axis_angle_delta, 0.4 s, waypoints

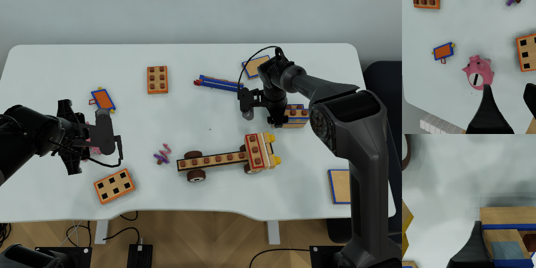R 420 -225 41, 0 -27 -96, 100 0 0, 63. L 259 252 232, 35 -2 -94, -92 -17 -34, 42. Camera -3 6 854, 40 -1 -92, 0 -100 1

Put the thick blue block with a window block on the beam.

right position: 0.1 0.1 -0.3; rotation: -0.06 -0.63 0.78 0.3; gripper: 2.2
left position: 0.0 0.0 0.0; rotation: 0.53 0.80 0.28 0.1; gripper: 4.2
